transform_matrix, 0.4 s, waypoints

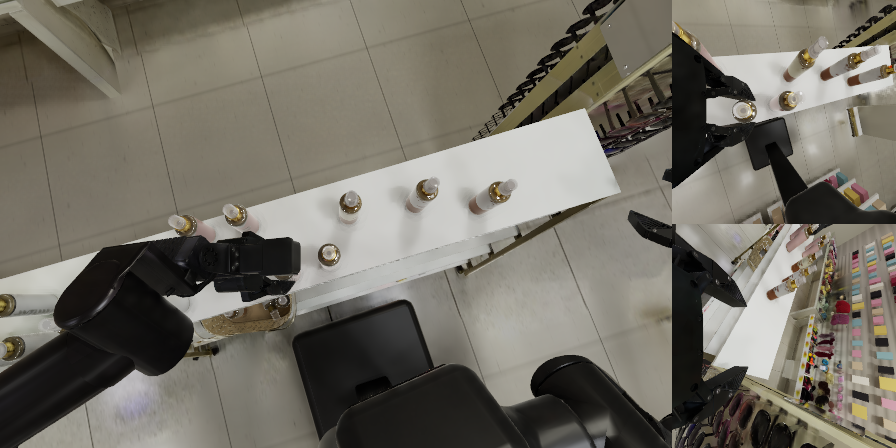R 261 -552 122, 71 39 -58, 47 -88 -2, 103. L 311 106 98, -11 -39 -91, -97 25 0, 41. Camera 242 31 794, 17 -5 -98, -29 -96 0
right matrix: 0.523 0.470 0.711 0.261 0.261 -0.882 0.391 -0.552 0.811 -0.019 -0.584 0.122; gripper: 0.103
left matrix: -0.231 -0.967 -0.108 0.311 -0.884 0.255 -0.392 0.106 0.407 0.004 -0.913 0.098; gripper: 0.041

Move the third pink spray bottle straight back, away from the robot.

left matrix: -0.233 -0.967 -0.108 0.311 -0.883 0.257 -0.393 0.105 0.407 0.003 -0.913 0.116; gripper: 0.000
